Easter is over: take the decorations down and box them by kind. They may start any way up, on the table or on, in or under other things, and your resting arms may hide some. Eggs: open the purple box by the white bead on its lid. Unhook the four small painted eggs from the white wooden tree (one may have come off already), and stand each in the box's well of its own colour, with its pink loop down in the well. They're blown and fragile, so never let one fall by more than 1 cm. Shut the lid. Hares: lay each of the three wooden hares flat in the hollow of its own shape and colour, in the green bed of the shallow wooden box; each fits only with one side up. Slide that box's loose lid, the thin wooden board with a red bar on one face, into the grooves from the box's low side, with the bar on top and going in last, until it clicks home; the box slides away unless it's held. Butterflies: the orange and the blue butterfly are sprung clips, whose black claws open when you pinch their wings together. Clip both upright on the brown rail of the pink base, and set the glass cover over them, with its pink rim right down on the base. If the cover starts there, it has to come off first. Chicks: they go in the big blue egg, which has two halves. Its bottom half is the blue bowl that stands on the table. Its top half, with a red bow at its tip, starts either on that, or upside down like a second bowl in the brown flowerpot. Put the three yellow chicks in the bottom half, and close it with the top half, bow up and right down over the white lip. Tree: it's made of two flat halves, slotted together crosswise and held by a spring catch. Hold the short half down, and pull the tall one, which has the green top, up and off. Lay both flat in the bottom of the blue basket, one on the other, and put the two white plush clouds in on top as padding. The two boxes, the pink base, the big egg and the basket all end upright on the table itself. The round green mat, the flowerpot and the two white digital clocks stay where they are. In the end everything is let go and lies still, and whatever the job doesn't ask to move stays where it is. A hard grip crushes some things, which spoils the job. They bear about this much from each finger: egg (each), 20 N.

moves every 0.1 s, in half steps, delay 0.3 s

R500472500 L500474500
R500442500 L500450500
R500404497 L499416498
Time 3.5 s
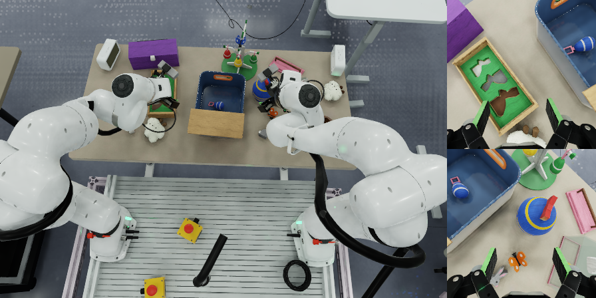C567 R546755418482582555578478558089e591648291 L444758422521585548581512443090e387648302

R499392496 L498406497
R500388490497504502500 L499398496
R501390487494508502500 L498398494497498500500
R500390473491518504500 L494398487496492498500
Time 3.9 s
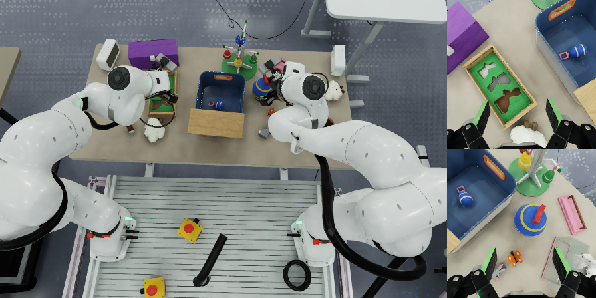C567 R546741418482581555579478558089e593649283 L444746422521585548581513443090e384649295

R501392463489528505500 L489398481494488499500
R502398447486538508500 L483402468493482500500
R503402439482544510500 L481404462492478499500
R503408434480546509500 L475410454490472497500
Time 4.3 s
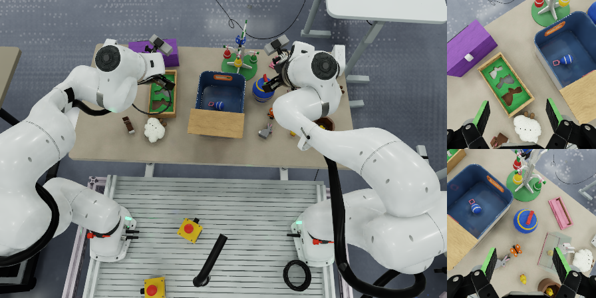C567 R546718414485583553585483551089e596652271 L443725421520585548583511446090e380651285

R501412436481548511500 L470414447488468496500
R500432448484538509500 L471420445488466496500
R500448458489528505500 L473424448488468496500
R501478480494514502500 L478444459490476497500
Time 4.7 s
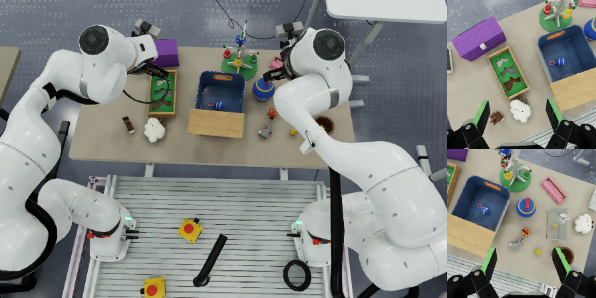C567 R547697402494589546598495521089e593655263 L438705413514588546592505461090e379654275

R500494493 L484456467492480499500
L494480485496490498500
L499494496
hold
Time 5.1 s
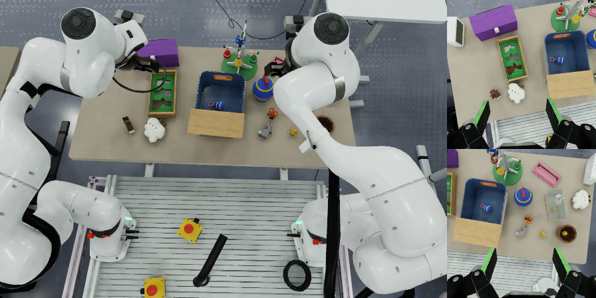C567 R547689395498591540600500505089e591656261 L433690403507591541598501481090e380657269

hold
hold
hold
hold
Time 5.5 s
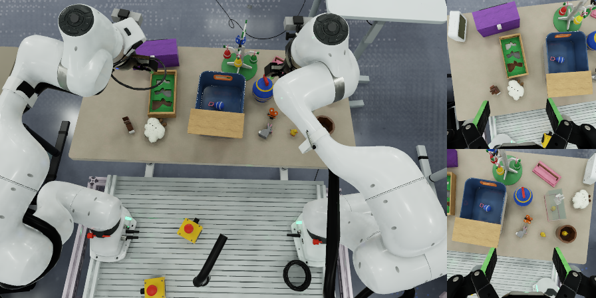C567 R547689395498591540600500505089e591656261 L432689402507591540599500484090e380657269

hold
R516512513497498500460
R531524527493494497460
R546550548489488495460
R549566559487484495468
R554576562484482494477
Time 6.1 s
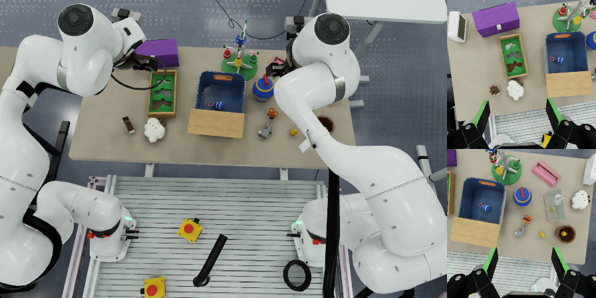C567 R549690396499592539600499506081e591655262 L432689402507591540599500483090e380657269

R554574562484480494488
R551572562483480493500
R550574560483478493500
R551574562482478495500
